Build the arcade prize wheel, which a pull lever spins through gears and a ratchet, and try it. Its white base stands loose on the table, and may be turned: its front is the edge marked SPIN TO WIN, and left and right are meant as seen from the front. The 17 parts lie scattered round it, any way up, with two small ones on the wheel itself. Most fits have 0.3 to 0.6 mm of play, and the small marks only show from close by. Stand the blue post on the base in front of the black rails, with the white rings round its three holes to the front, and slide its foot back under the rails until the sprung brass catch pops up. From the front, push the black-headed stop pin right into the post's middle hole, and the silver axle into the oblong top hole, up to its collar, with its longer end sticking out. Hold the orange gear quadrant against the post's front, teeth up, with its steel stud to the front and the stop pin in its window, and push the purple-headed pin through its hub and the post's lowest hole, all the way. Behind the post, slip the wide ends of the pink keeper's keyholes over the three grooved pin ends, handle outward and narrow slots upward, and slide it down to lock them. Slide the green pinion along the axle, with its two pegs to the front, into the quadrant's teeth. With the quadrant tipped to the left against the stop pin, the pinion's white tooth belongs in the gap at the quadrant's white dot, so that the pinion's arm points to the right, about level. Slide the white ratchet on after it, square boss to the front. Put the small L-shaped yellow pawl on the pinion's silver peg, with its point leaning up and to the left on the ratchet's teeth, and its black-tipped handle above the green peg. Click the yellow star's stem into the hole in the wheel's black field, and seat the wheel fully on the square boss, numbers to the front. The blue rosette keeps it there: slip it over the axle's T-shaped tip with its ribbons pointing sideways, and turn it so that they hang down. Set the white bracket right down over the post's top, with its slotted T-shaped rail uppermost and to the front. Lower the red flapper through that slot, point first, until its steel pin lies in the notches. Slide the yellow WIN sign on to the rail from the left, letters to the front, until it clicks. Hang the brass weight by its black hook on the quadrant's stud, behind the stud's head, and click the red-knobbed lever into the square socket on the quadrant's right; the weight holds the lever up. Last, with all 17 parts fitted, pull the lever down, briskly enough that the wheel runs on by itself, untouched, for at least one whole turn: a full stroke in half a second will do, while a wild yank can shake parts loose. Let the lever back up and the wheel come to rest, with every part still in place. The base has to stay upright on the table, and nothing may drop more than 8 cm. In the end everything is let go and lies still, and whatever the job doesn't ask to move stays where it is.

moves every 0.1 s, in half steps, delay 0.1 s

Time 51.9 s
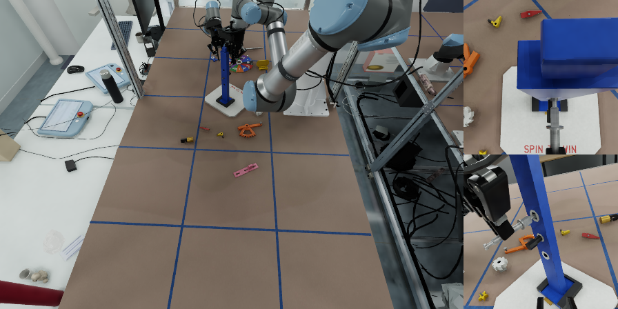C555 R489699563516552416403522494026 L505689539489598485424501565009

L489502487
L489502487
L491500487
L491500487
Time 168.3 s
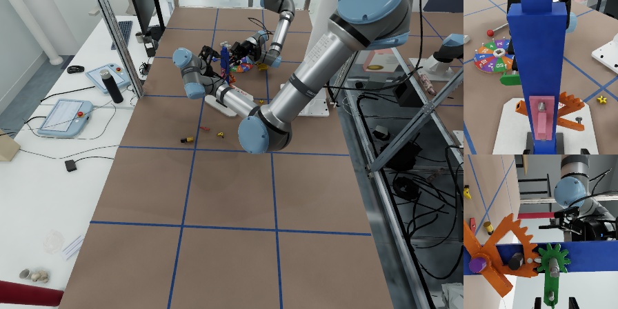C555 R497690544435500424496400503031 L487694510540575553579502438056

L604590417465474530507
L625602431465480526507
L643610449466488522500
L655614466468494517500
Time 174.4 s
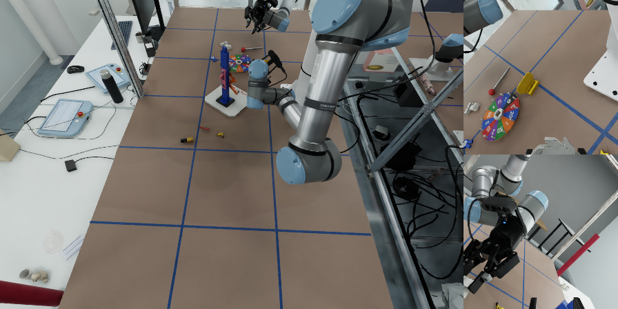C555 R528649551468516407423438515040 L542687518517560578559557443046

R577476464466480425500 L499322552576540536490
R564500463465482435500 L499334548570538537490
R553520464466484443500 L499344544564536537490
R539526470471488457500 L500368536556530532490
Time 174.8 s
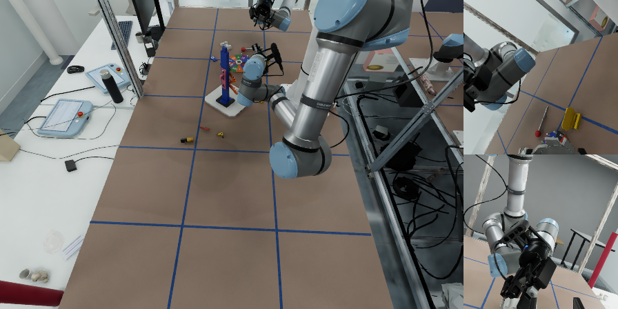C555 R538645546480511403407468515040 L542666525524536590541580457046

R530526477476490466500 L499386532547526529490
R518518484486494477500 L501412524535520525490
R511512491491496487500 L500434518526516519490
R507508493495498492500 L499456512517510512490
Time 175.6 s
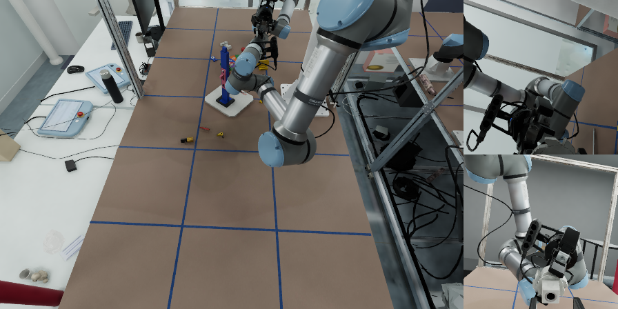C555 R542648543486502401402487513040 L542648531533517593522594475046

hold
hold
hold
hold
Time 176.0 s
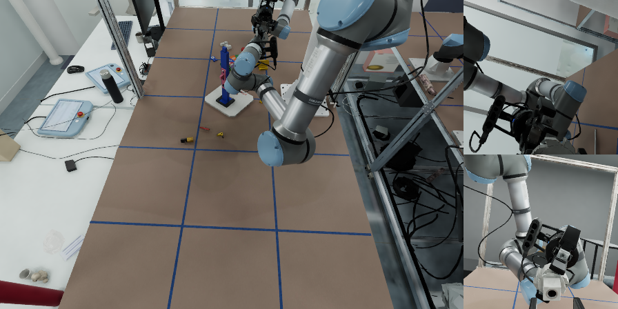C555 R542648543486502401402487513040 L542648531534517593522594475046

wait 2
R501498486
R499498472502502496500
R498498462
R498498458
R495498456
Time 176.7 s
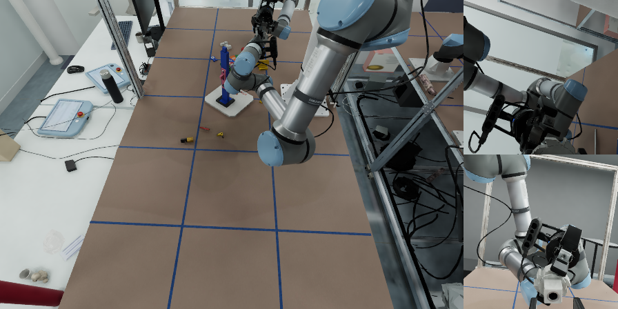C555 R542648540486502401402488514040 L541648531534517593522594475046

R495500456
R494502460
R494502466
R497502472
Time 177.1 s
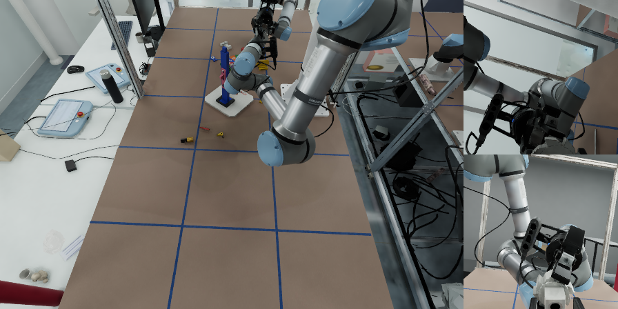C555 R542648535486503401402489514040 L541648531534517593522594475046

R497502476
R498502482
R499500488
R499500494500500500461
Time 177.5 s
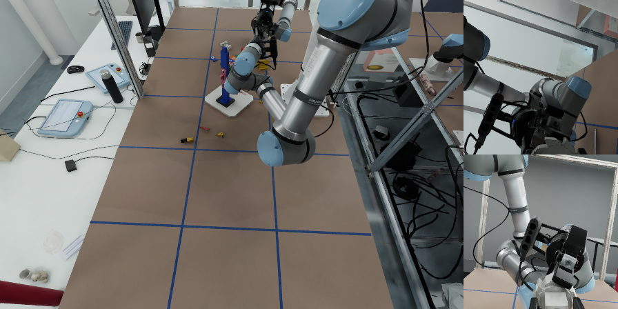C555 R541648532486503401402489514040 L541648531534517593522594475046

R500500496500500500461
R500500498500500500461
hold
R500502500500500500471
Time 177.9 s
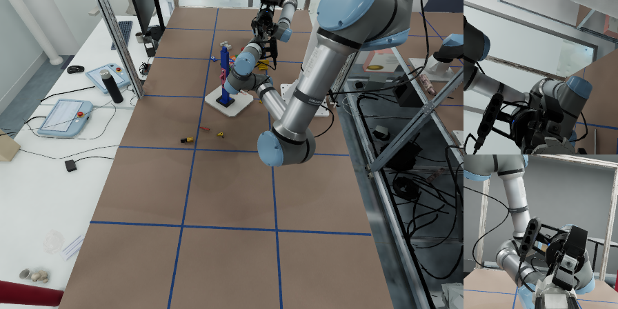C555 R541648532486503401402489514026 L542648531534517593522594475046

R500502500500500500478
R500502500500500500478
R500502500502500500478 L500500500500500500514
L500500500500500500514
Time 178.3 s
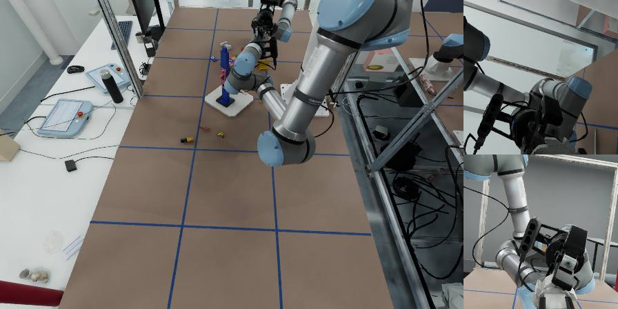C555 R541648532486503401402489514022 L542648531534517593522594475046

L500500500500500500514
L500500500500500500514
L500500500500500500511
hold
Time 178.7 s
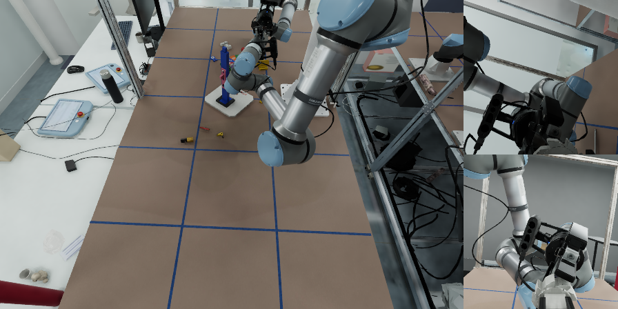C555 R541649532485504401402489514022 L542648530534517593522594475060

R500496502
hold
L495498486
L491494473
L483492456
L478490442
L475488434
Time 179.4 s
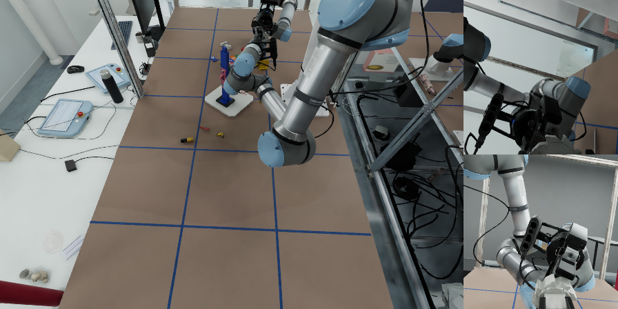C555 R541648532486503401402489514022 L541647528534516593522594475060

L473488430
R493516507500504496490 L475490438
R485530514501510494490 L480492448
R467560528505522487490 L486494463
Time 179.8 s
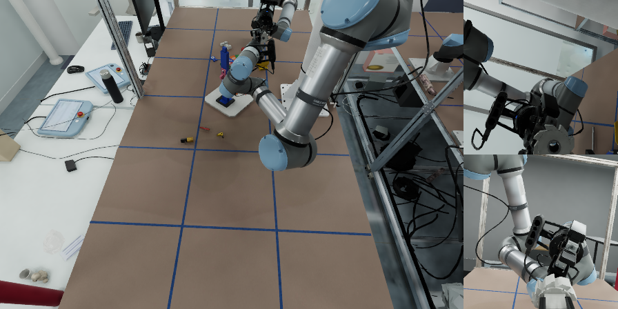C555 R541648532485503401402489514022 L538646521534516593522594475060

R452588541508532481490 L492496477
R437614555512544477490 L495498486
R426634564513550474490 L495498492
R419646571515556474490 L497500494
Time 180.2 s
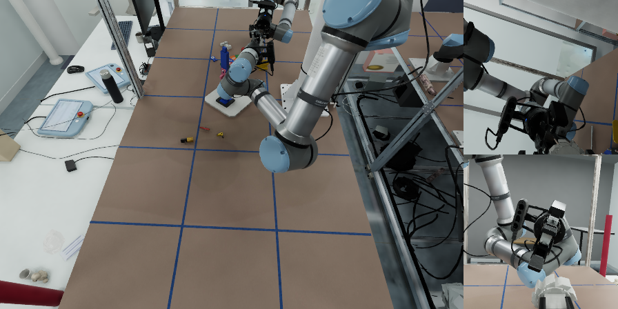C555 R536657536474507404404495526022 L537645517534516593522594475060

R417652575516558476490 L498500496
R421646573516556480490
R427636568514552484490
R434618557513544489490
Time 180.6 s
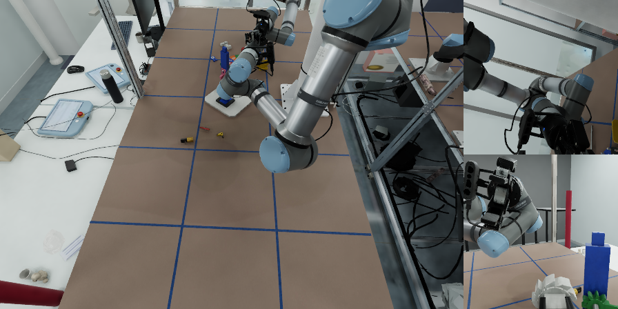C555 R526674545453517413412502548022 L537645517534517593522594475060

R440602544511538491490
R446576520509528493490
R450554499508520495490
R458534482504512498490
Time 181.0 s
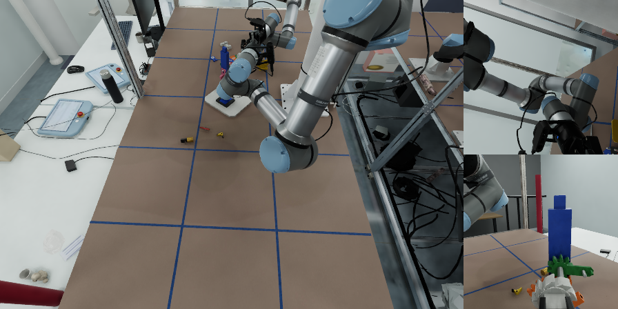C555 R518687550441523423421503561022 L536645517534517593522594475060

R463520476502508498490
R474510479
R482506486
R491504491
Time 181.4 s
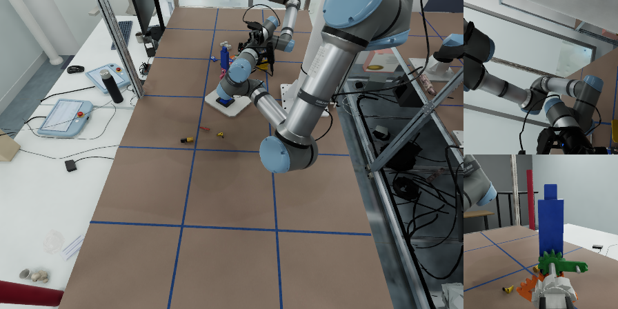C555 R513690548438524425424503565022 L536645517534517593522594475060

R495502494
hold
hold
hold
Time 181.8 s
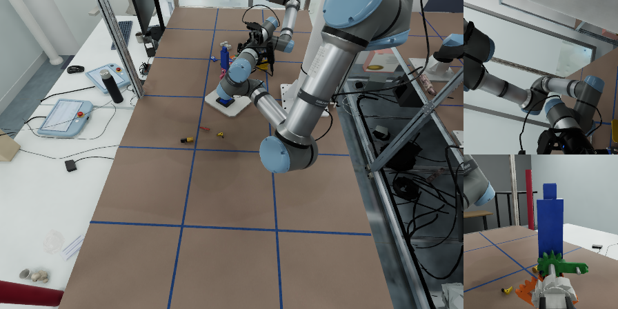C555 R513690547437524426424503565022 L536645517534517593522594475060

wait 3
R500500500502500500490
R498502498504500498490
R496500496
R493498493
R493498491
R491498489
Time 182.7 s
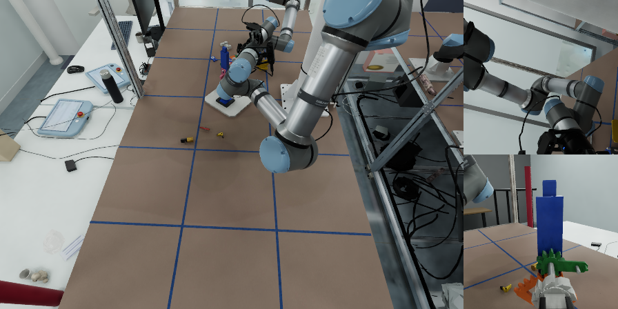C555 R512690547437526427424503565022 L536645517534517593522594475060

R491498489
R491500489
R491500489
R491500489
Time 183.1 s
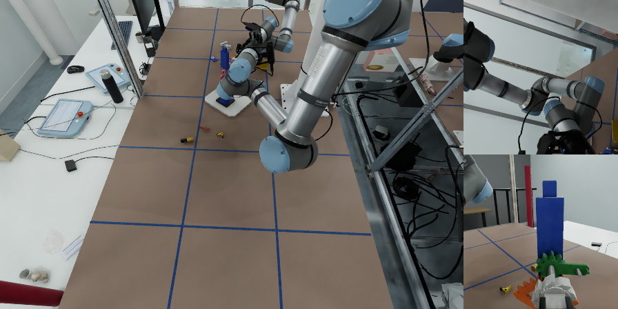C555 R511690546438526427424503565022 L536645517534517593522594475060

R491500489
R491500489
R491500489
R491498489
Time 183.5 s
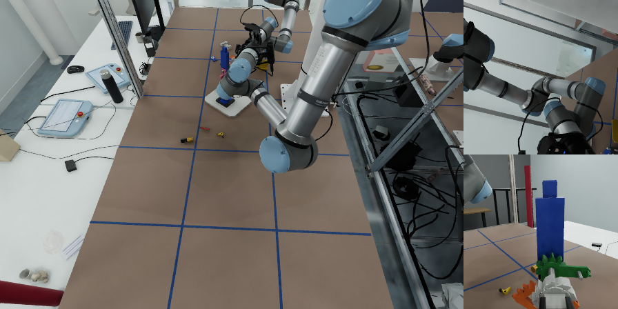C555 R510690544438526427424503565022 L536645517534517593522594475060

R491498489
R491500489
R493500491
R495500494
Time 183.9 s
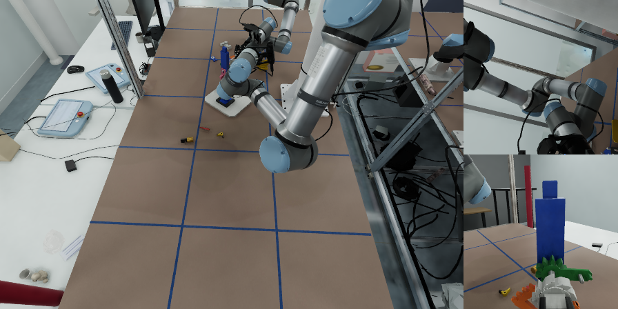C555 R509690543438526427424503565022 L536645517534517593522594475060

hold
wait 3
R497500494
R493500491
R491500487
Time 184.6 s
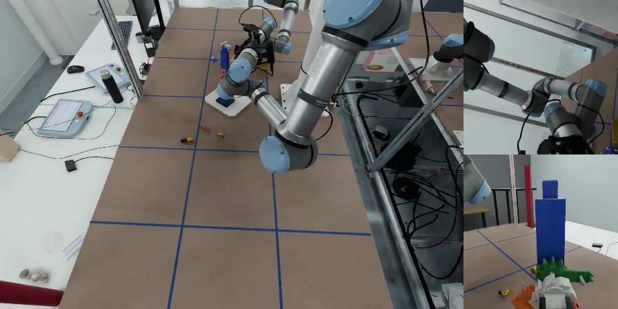C555 R508690542438526426424503565022 L536645517534517593522594475060

R488500485
R486500483
R486500483
R486500481
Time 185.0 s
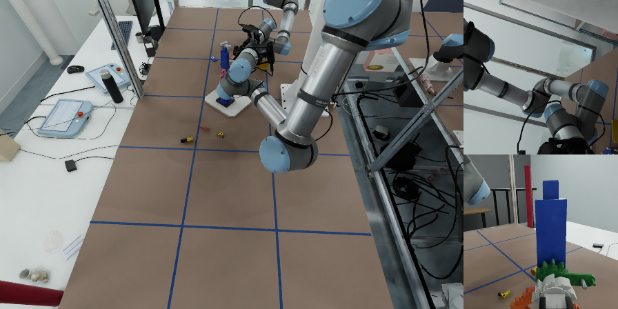C555 R507690541438526426424503565022 L536645517534517593522594475060

R486500481
R486500481
R486500481
R486500483
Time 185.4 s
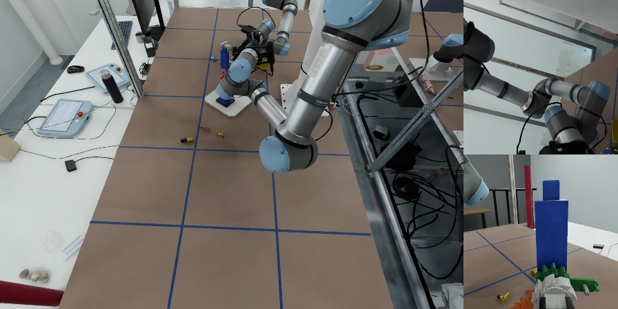C555 R505690538438526426424503565022 L536645517534517593522594475060

R486500483
R489500487
R493500491
R495500494
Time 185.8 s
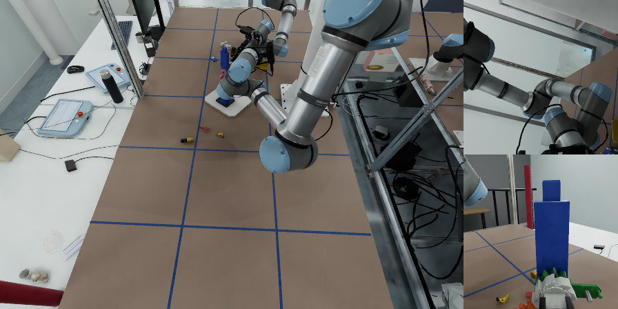C555 R503690536438526426424503565022 L537645517534517593522594475060

hold
hold
hold
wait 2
R502500502502500500514
